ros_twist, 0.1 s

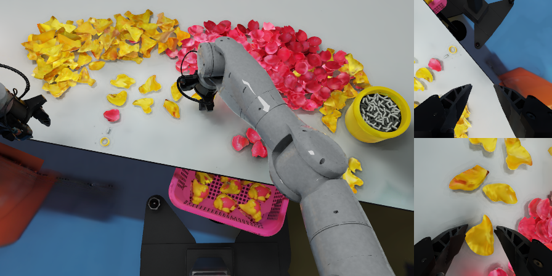R 543 33 18, 9 23 -97, 98 16 13, 57. L 389 457 132, 0 0 -100, -64 76 1, 43. Camera 129 1 853, 32 1 -95, 1 -100 -1

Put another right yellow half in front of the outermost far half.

right_twist: {linear: {x: -0.007, y: -0.023, z: 0.092}, angular: {x: 0.00, y: 0.00, z: 0.00}}
right_gripper: {position: 0.056}
left_twist: {linear: {x: 0.000, y: 0.000, z: 0.000}, angular: {x: 0.00, y: 0.00, z: 0.00}}
left_gripper: {position: 0.043}
